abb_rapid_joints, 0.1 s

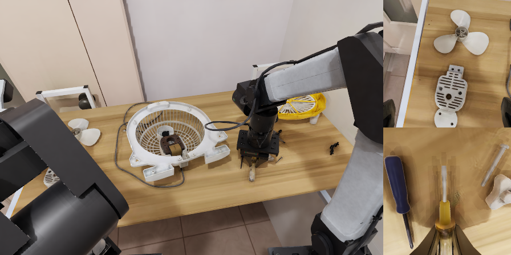R joints 19 97 56 -50 1 37, 259 -132 16, -1 -1 -100, -30 -95 2, 14. L joints 53 65 59 -49 24 30, 227 411 198, 63 17 -75, 27 -96 1, 97. Camera -140 38 538, 73 0 -68, -4 -100 -4
T_ROB_R: MoveAbsJ [19.3,97.5,56.0,-49.6,0.5,36.5], vmax, fine, tool0;
T_ROB_R: g_MoveTo 14.3;
T_ROB_L: MoveAbsJ [53.3,65.3,59.0,-49.3,23.9,30.2], vmax, fine, tool0;
T_ROB_L: g_MoveTo 97.1;

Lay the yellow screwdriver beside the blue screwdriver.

T_ROB_R: MoveAbsJ [19.4,97.8,56.5,-49.6,0.0,36.7], vmax, fine, tool0;
T_ROB_R: g_MoveTo 28.3;
T_ROB_L: g_MoveTo 98.2;
